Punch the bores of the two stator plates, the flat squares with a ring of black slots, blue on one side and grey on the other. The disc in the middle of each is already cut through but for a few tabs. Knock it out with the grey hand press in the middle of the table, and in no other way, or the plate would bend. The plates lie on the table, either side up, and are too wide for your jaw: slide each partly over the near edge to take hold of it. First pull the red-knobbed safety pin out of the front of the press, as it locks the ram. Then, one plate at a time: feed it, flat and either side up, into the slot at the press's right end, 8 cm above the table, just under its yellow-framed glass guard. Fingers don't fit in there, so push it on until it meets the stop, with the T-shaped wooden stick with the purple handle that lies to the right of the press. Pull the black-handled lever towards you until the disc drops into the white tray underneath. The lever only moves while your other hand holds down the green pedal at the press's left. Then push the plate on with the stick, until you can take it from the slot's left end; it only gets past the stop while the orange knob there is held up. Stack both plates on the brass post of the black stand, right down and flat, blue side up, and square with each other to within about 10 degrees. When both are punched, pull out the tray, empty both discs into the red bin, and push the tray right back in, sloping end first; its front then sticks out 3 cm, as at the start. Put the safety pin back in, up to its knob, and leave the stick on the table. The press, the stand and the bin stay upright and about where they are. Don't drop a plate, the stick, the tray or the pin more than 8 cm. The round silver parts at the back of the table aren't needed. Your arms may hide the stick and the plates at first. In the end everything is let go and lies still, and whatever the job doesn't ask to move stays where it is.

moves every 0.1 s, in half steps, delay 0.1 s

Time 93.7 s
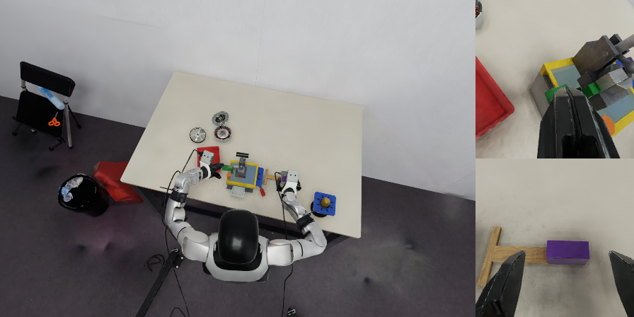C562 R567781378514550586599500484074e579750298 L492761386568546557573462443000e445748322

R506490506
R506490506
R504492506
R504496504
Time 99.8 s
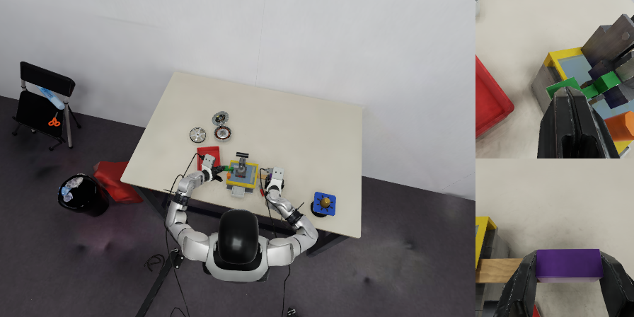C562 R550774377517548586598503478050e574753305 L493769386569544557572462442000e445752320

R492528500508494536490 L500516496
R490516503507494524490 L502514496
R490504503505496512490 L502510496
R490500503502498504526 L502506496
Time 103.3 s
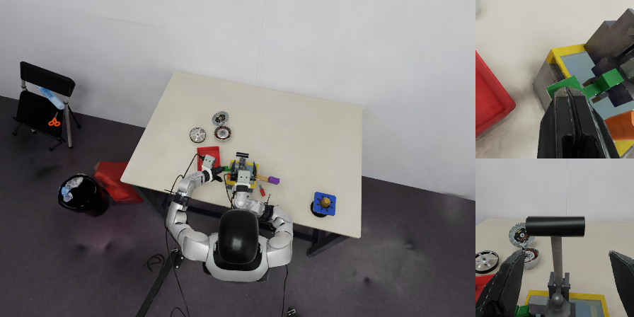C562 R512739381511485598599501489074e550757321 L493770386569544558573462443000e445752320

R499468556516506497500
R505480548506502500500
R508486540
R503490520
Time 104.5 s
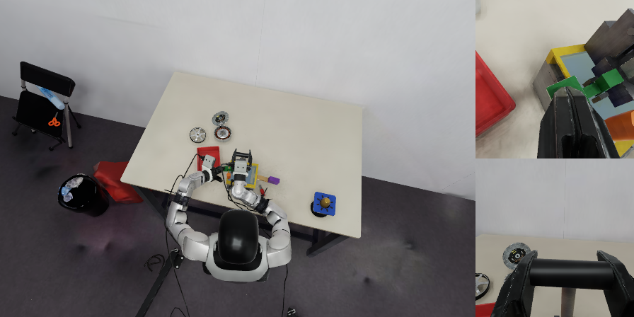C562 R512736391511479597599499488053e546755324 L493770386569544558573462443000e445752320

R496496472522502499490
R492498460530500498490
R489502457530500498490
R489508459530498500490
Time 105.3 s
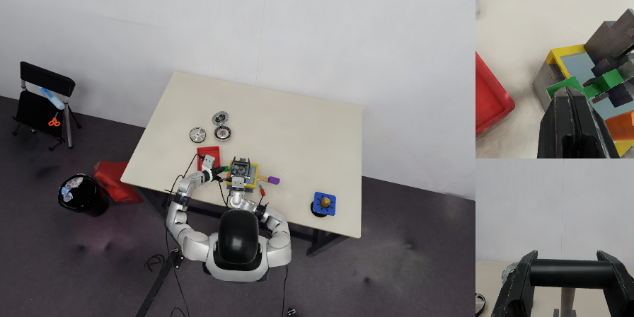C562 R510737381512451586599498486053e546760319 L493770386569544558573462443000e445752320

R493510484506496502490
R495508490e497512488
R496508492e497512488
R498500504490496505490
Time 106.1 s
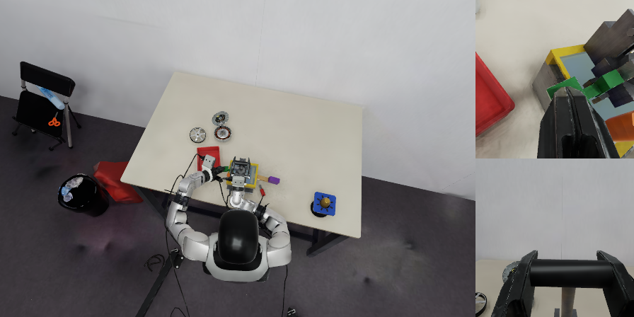C562 R511736384513462592599500486052e545759320 L493770386569544558573462442000e445752320

R508488540470498504490
R504490526482496501490
R501492514492496500490
R498492504500498498524
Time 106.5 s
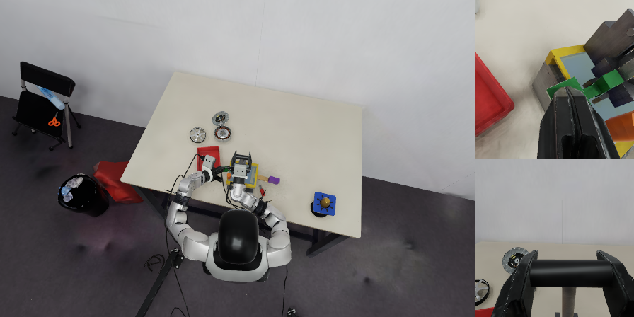C562 R512736389514475596599502486052e545757322 L493770386569544558572462442000e446752320

R498492502502498498524
R498494502502498498520
hold
hold
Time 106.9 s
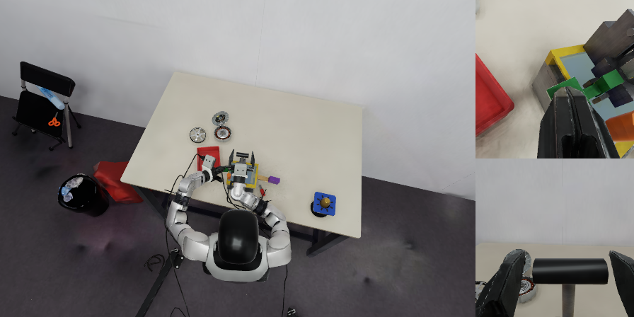C562 R511734389513474596599502487075e545756322 L493770386569544557572462442000e446752320

hold
hold
R497510476 L494480498
R495516452 L490460499
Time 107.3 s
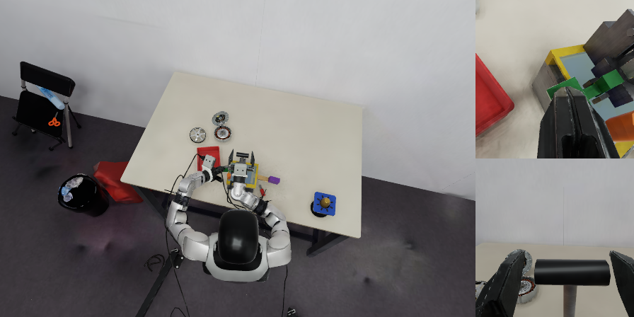C562 R511734389512474596599501488075e545757322 L493770386569545557573462442000e445752320

R508532439488498501500 L489454485512498501514
R525542442478496501500 L490450475526496502508
R557568456460492504500 L493456446550494505515
R580584467450490509500 L496456428569494508511
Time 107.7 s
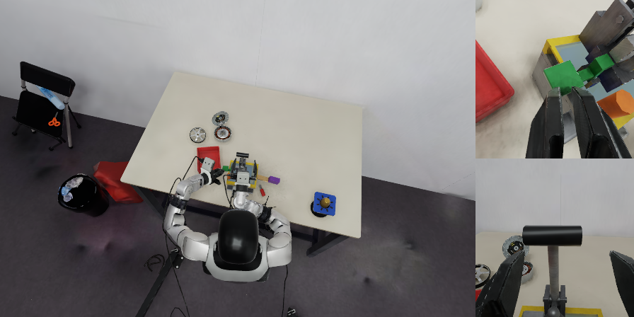C562 R517742379512485598599500488075e553761315 L491770379566545560575469442012e442754312

R600592472449490515500e583518421 L502452430577494507517
R600594472451490523500e579508409 L505436446579494507511
R604592472450494533500 L515450483558496504510
R605590474448496541500 L525468513538498502506
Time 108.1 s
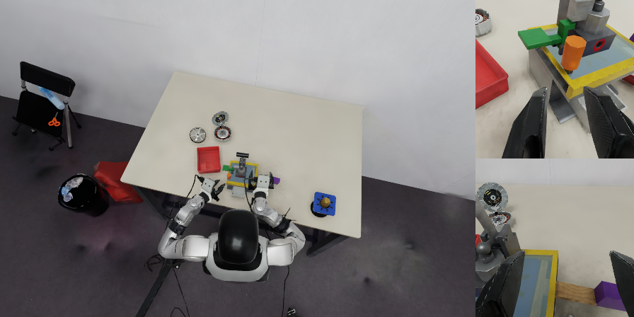C562 R538761374510518598599505489075e566762302 L491769367562526574578493438031e439761296

R583572479451502547500 L519478523522500501500
R565556484455506549500 L503488514512498501500
R534532492470504534500 L496484506508498500500
R518520493485502517500 L496480506508498500500
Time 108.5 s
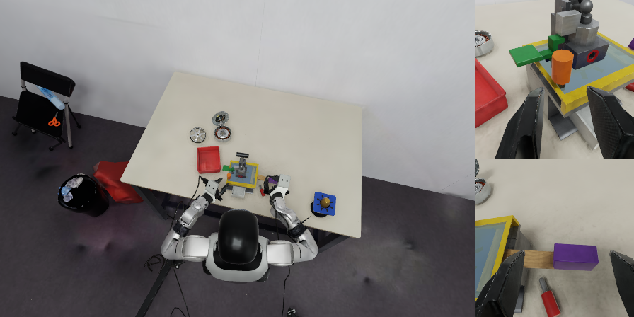C562 R549770371504542591596524485075e574759294 L494768369562522575578497437033e441762296

R504510496494502506500 L498480504508500498500
R504508496 L498480504508500498500
R504508496 L498482504508500498500
R504508496 L498488502
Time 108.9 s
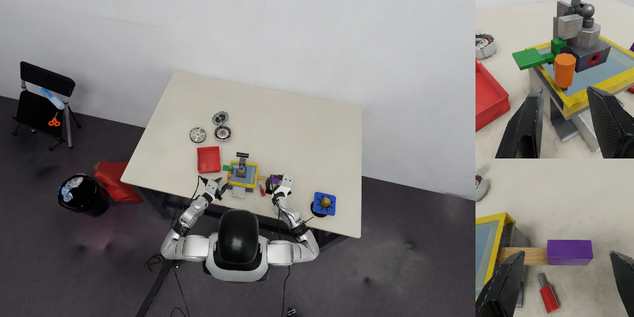C562 R550771371502545589595527484075e575758293 L494767369561521576578498438033e441762296

R502506498 L500492502
R502504498 L500496502
hold
hold
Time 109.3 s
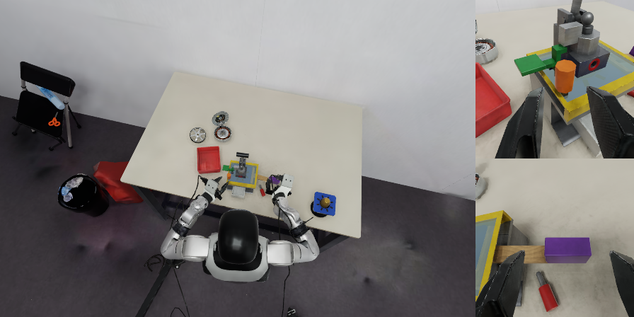C562 R551772371503546589595528483075e575759293 L494766370561519577578499438033e441762296

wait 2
R497512510 L509502509
R495524520 L517506519
R494536532500498500500 L522514525
R496540536500498500500 L521520523
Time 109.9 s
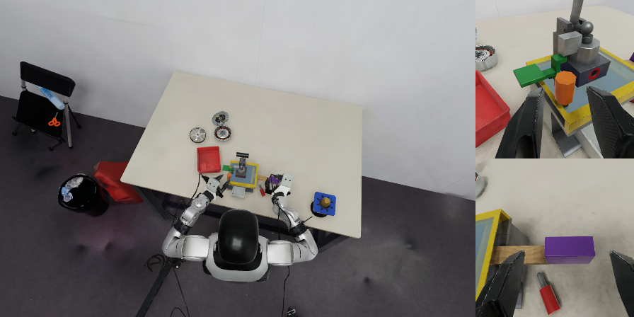C562 R550775373502547588594530482075e573760295 L496765373562517577578499437033e443763299

R496534530 L517518519
R497526522 L517518517496498502500
R497512512 L511514511
R498502506 L508512507
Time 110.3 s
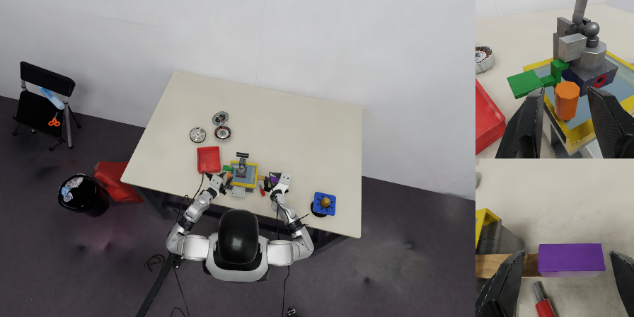C562 R549781377502548588594530482075e571761297 L499766376561518577578499438033e445764302

R496496504 L504510502
R496496504 L504508502
R496496504502498498460 L504506500498500500467
R496496504502498498460 L504506500498500500467
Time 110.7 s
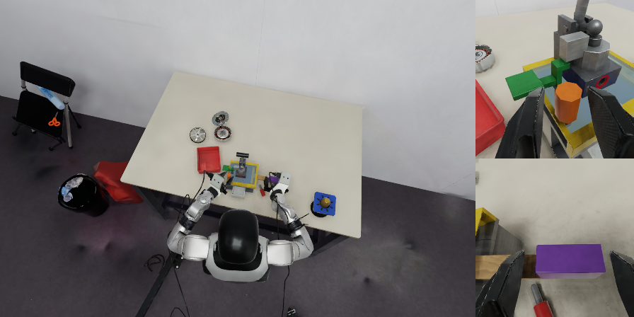C562 R549781377502548588594530482069e571761297 L499767376561518577578499438026e446764303

R498496502502498498460 L502506500498500500481
R494498502502496500460 L502506500498500500483
R494498500502498500460 L502504500498500500483
R496498500500498500460 L502504500498500500483
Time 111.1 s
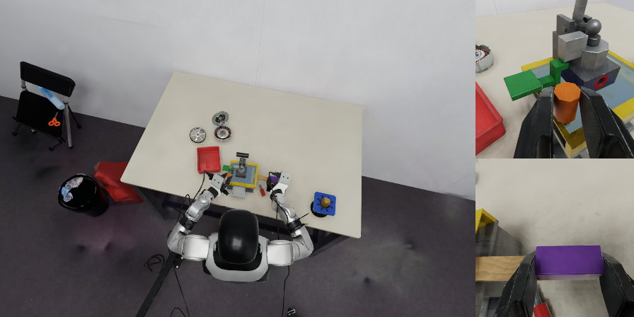C562 R550781377502547588594529482050e571761297 L499767376561518577578499438019e446764303

R498490500500498492490 L502496500
R498484500497498482490 L502488500
R500478498494498474490 L500482500
R502476498494500470490 L500474500
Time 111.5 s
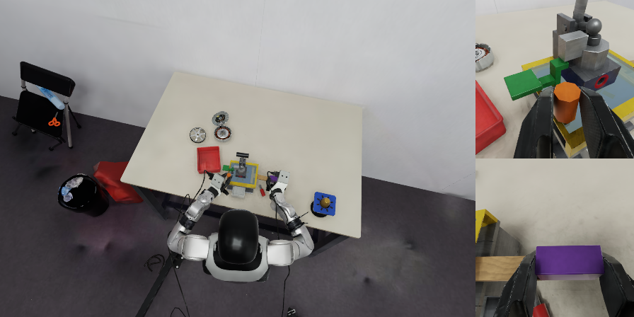C562 R550778378506548588597519483050e571760299 L499767376561520577579499438019e446764303

R504476496494500468490 L500476500
R506478496494500468490 L500484500
R506486496495502478490 L500490500
R506496496495502490490 L500490500
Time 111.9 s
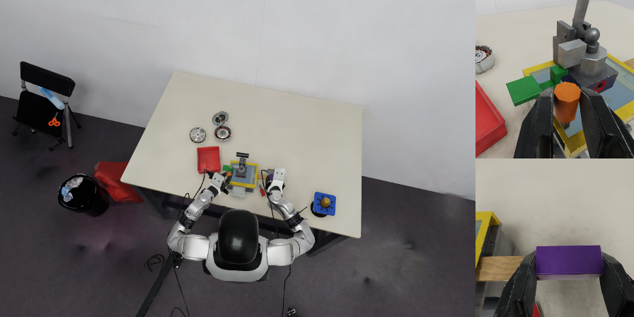C562 R549774378512548587599503484050e572758303 L499765376561520577578499438019e446763304

R508502498 L500492500
R506502498 L500496500
R508502500
R508502500
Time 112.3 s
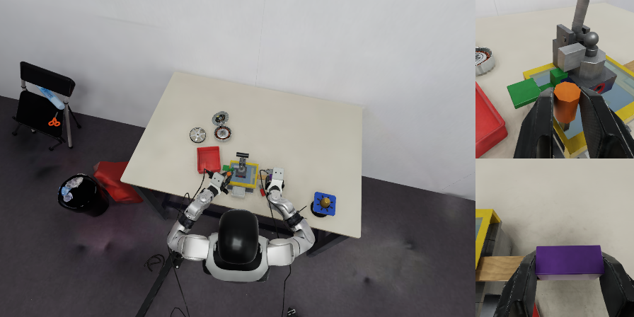C562 R549774377513549586599501485050e572757304 L499764376561520577578499438019e445763304

R508500500
R506500500
R504500500
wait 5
R492500500
R484498503
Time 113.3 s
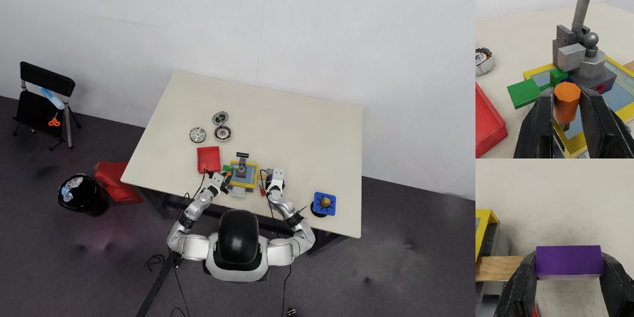C562 R550774377514549586599501484050e571757304 L499764376561519577578499438019e445763304

R472498506
R464500504
R458502505
R456502505
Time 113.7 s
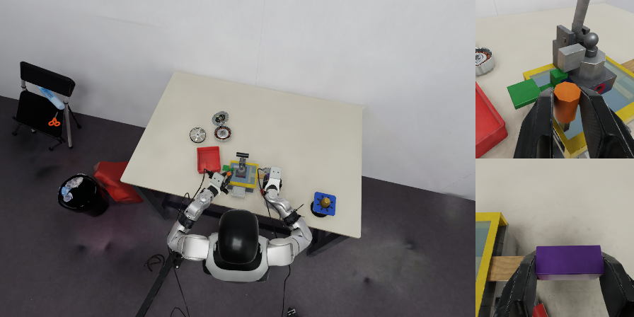C562 R545773378515549586598501482050e569758307 L499764376561519577578499438019e445763304

R460502504
R468502504
R480500503
R488500503
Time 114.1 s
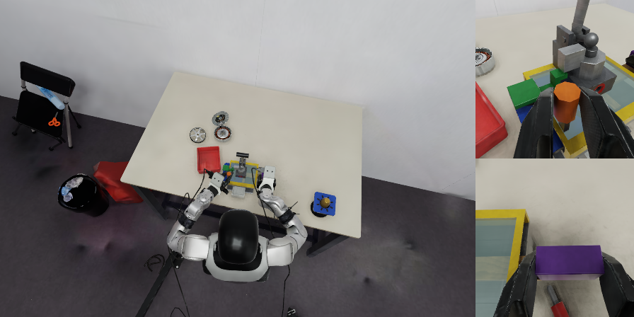C562 R540774379513550586599502484050e566759309 L499764376561519577578499438019e445763304

R514498497 L500508500
R538498494 L500516500
R558496490 L502516500500500500517
R563496488 L502514500498500502517
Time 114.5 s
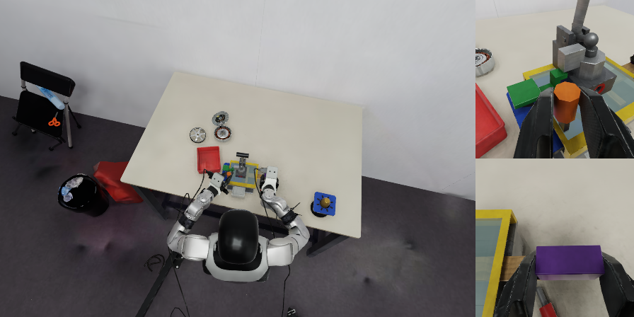C562 R547774378516549586598499482050e569758306 L499764376561518577578499438021e446763304

R565496488 L502510500498500502512
R567496488 L502512498
R568500490502498502490 L502512498
R568500494 L504512496
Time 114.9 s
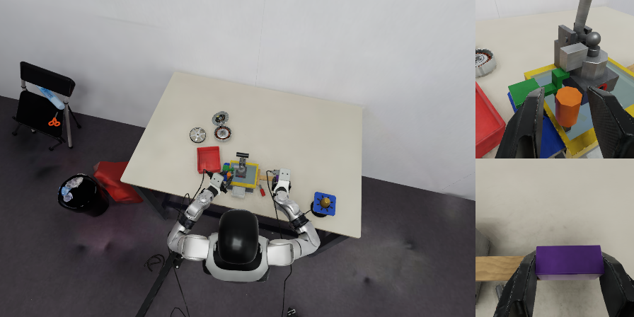C562 R560775375515550585599499483050e576754299 L499764377561518577579499438034e445763303

R551522515 L491506481
R536542534 L476500465
R523572541 L467488454509502511500
R516590537 L469480452521506519500
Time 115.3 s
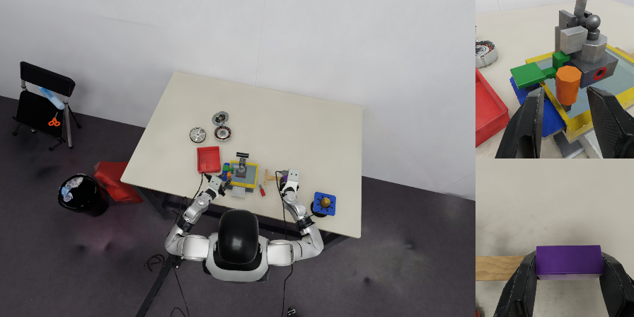C562 R567782379514550586599502483050e576755297 L495766372560521578579502439034e442762299

R511574523 L480486463540512538500
R509552509 L491490479555516553500
R502522504 L499496482562520566500
R498508502 L499506480563520572500
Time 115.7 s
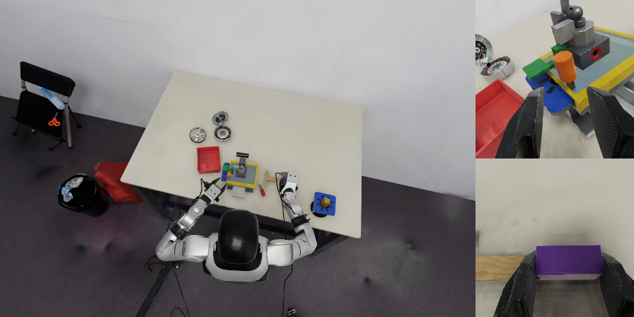C562 R569792382515550586598502482050e573758300 L492765367560517578568540439034e436758293

R496504500502498498526 L497512480565520574500
R494502502502498498526 L495514482565520572500
R496502500500498498521 L491522483567518572495
R496504498 L487528485567518572495
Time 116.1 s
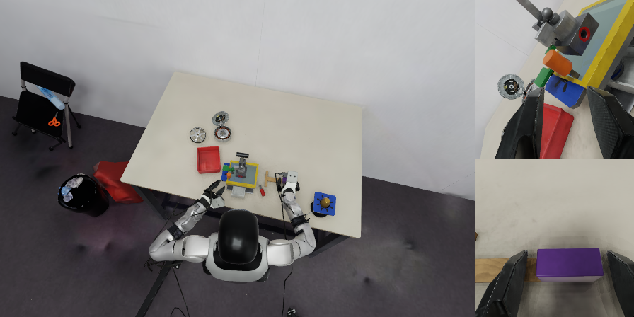C562 R569793382515549586598501482072e572759300 L490766365562514577538581455033e433754293

R496502500 L482540493564516562500
L476550501561514552500
R498478496 L478552525546512529500
R498456492 L483548543533510510500
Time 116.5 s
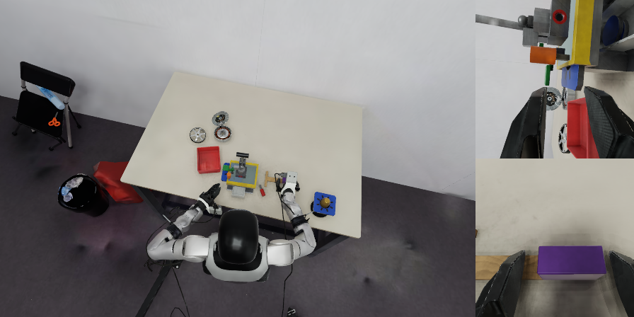C562 R568792382514549586599500484074e573758299 L487772366566504575501600493029e433753295

R495432486 L486534533514506501500
R497424482 L487526511
R495448486 L490512499
R496478492 L494502500
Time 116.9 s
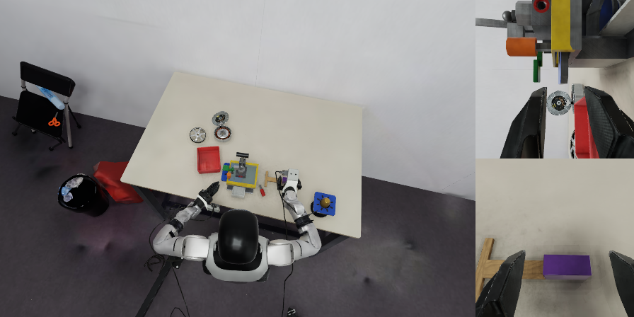C562 R568780380514548586599499485074e576755298 L486776370568500573501600500029e435755299

R500496498 L496500500
R504498500 L494500502
R506498500 L496500502
R506498500
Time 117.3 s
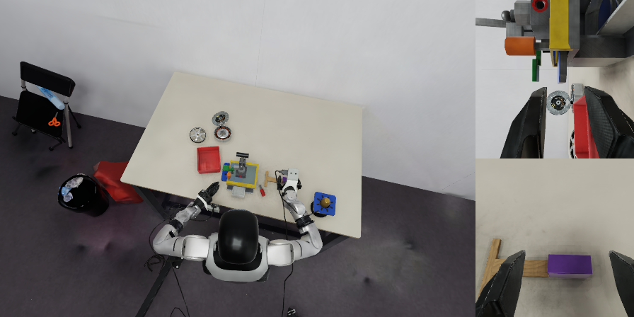C562 R567780380513549586599500485074e577754298 L486777370568500573501600500029e435755299

R504500500
hold
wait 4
L511500513
L522500525
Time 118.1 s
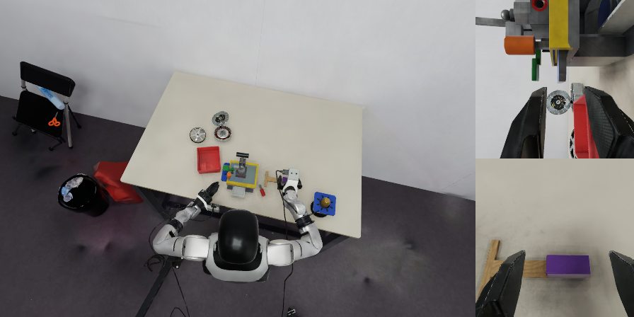C562 R568780380514549586599500484074e577754298 L486776370568500573501600500029e436756300

L532502534
L536506534
L530506528
L523508521
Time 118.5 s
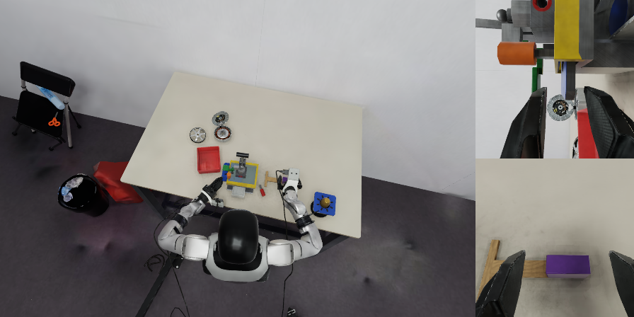C562 R568780380514549586599500484074e577754298 L491776376568499573502600500029e439758304

L515506511
L508504504
L506502500498500500471
L506500500500500500471
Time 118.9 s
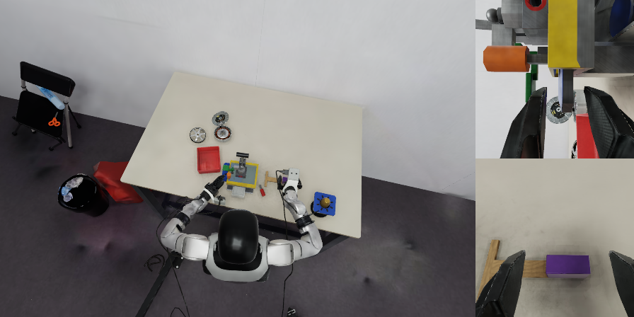C562 R568780380514549586599500484074e577754298 L492777378567500574501600499015e441758306

L506500498500500500485
L508502498500502500495
L506502498500502500495
L506502498498502500495
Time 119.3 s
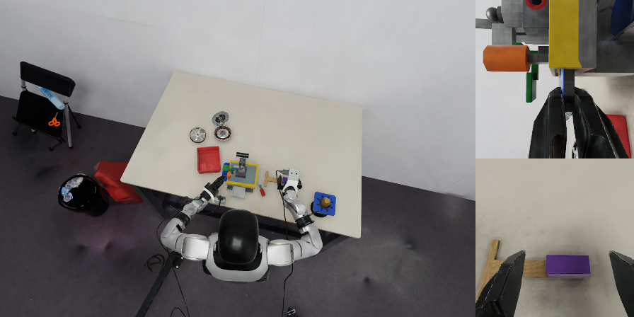C562 R568780380514549586599500484074e577754298 L492776378567500574501600500007e441758306

R496494496506498494495 L490500501
R494492492509496485495 L476500503
R487484489515494475490 L466500504
R483480487518492469492 L456502507
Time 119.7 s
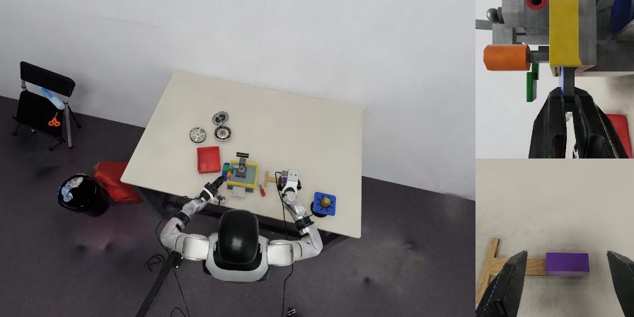C562 R567780378515546587599497485069e577754296 L491776379568500573500600500007e440758307

R479476483524488460485 L446500509
R477474481525486454489 L439500512
R466466476529480446485 L431500514
R460460470531476442489 L427500515
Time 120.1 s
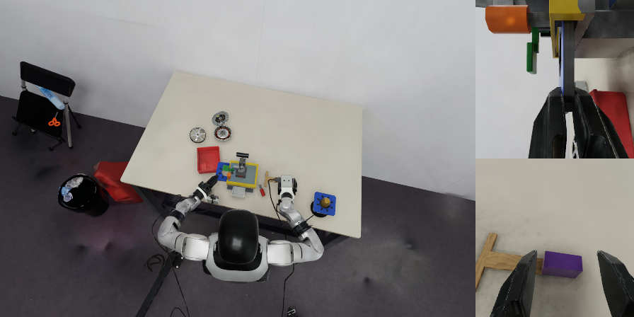C562 R565776375519531593596475489051e578754293 L484776380569500572500600500007e438755307

R452454463528472440488 L415500517500478500495
R447452459526468438493 L407496518500462500495
R441452454522464439494 L423480513502458500495
R439454450518464439500 L446450507506464496495
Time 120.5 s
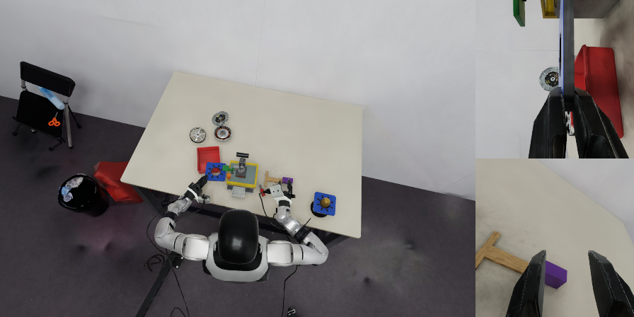C562 R558767368508507599579439498036e581749289 L469780380557506582497600495007e435753303

R441458450517460443500 L489410491510478493495
R445460451517456445500 L515392475510488495495
R449466457517452449500 L544370459510498495495
R447470459517448455500 L561362448510502493495
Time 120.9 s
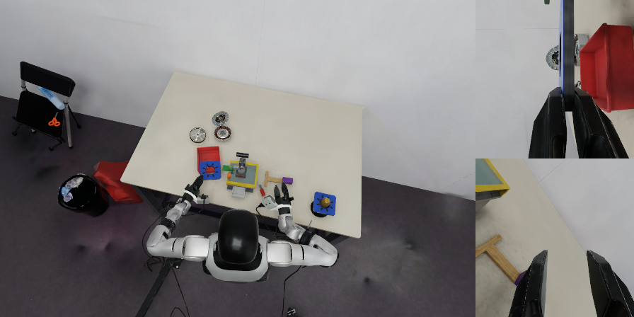C562 R551760361488498599556417505035e585740286 L469769376550505587498600495007e431749296

R454478465518446459500 L584382437510512493495
R460484466518444459500 L606404427510520493495
R468490472518444461500 L616448429508536498495
R472492474518442463500 L626476428508548500495
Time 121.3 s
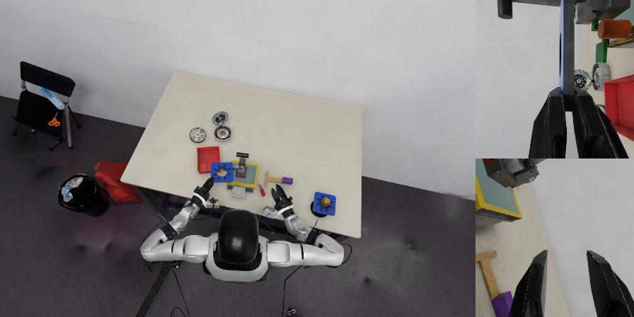C562 R544754356456493590529405507035e586730285 L484752365557502582501600497007e428745293

R479496477516448467500 L615500449504568500495
R485496481514454469500 L600506464502582500495
R489498485510462473500 L567512482498576500495
R493498486509468477500 L545512489494564498495
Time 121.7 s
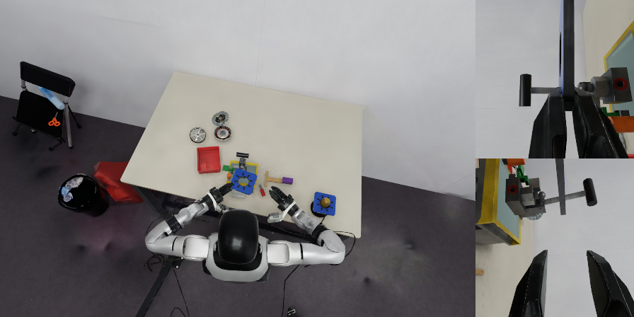C562 R540752353429495570509400501035e586726286 L504750358585500552498600503007e431747301

R498502492503482486500 L522508493492536496495
R502506496502492492500 L506502496494514496495
R504506500 L496496500496502494495
R504502502 L496490504500500494495
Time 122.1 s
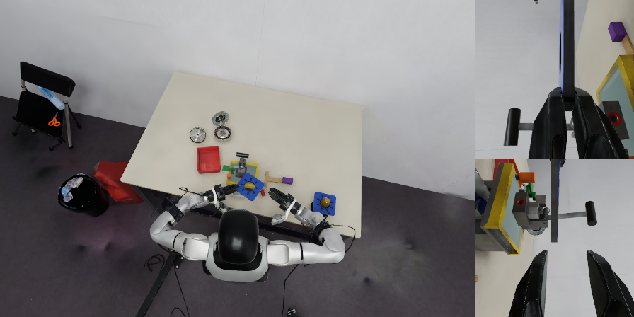C562 R539752351421500561499400499035e586726287 L509753356595503532497600500007e433747308

R504500504 L496488504500500494495
R504500504 L498484504502498494495
R504500504 L498486504
R502500502 L498490504
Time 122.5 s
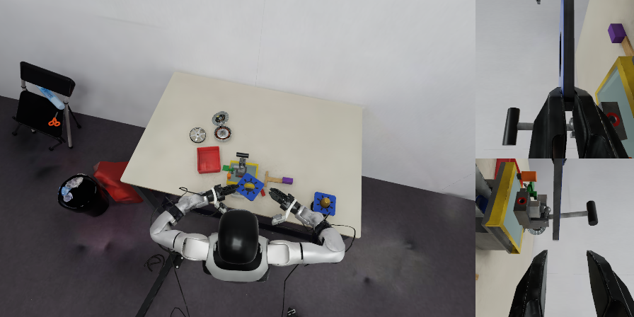C562 R539752351421500561499400499035e586726287 L509753356595502532498600499007e433747308

L498494502
hold
hold
hold
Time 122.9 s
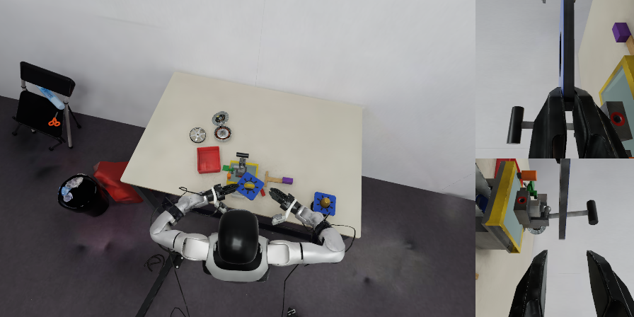C562 R540752351421500562499400499035e586727288 L509752356595501532499600500007e433747308

hold
R485500511
R469500522498498502500
R454500531498496500500
R450504535498496498500
R462506528
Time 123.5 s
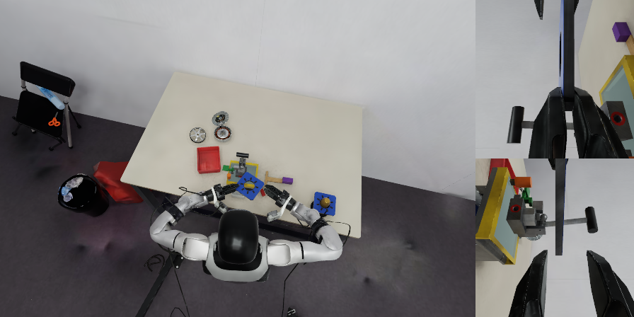C562 R533751355420498559501400498035e586731291 L509752356595501532499600500007e433747308

R473508522
R491506513
R496504506
R500504502500500498465
